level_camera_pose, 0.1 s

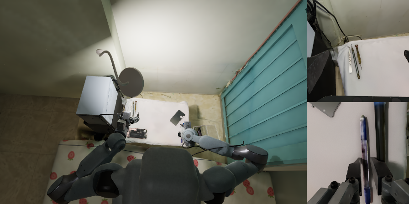R 237 1342 285, 1 97 24, 100 1 -6, 16. L -139 1124 399, 17 56 81, 98 2 -22, 101. Camera 1596, 1 92 38, 100 -1 0
R559836321501597524600501494016 L465781350517556581598502478101

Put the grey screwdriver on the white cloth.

R559832321501597524600501494016
